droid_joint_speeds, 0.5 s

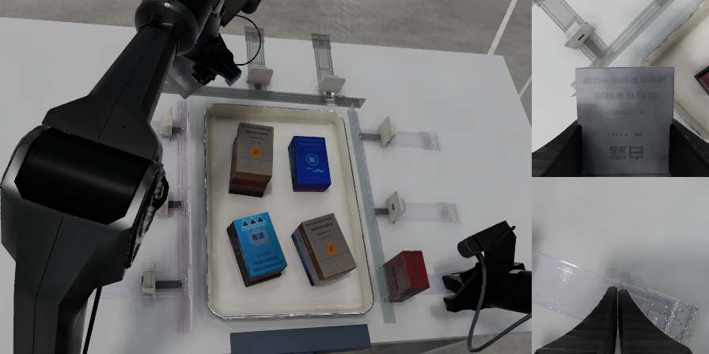R joints -1 71 -7 39 11 -60, 172 -277 17, 35 12 -93, 35 -94 1, 0. L joints -20 117 -107 1 67 26, 456 142 168, 28 -7 -96, -69 -71 -15, 49. Camera -8 199 719, 45 -23 -87, -9 -97 21

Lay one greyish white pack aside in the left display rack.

[-0.01, 0.00, -0.01, -0.04, 0.02, 0.03, 1.00, 0.33, 0.01, 0.20, -0.30, -0.06, 0.87, 0.55]
